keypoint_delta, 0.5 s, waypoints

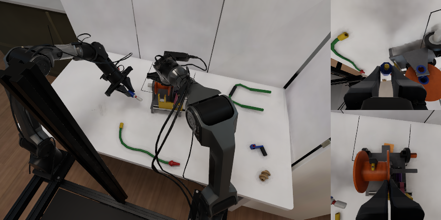R 16 625 581, 7 87 49, 99 0 -15, 3. L -155 678 568, 54 81 -23, 51 -9 85, 19. Camera 799, 0 82 57, 100 0 0

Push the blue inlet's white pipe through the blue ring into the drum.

R500501499505500500496500502 L492495543516484517551476545
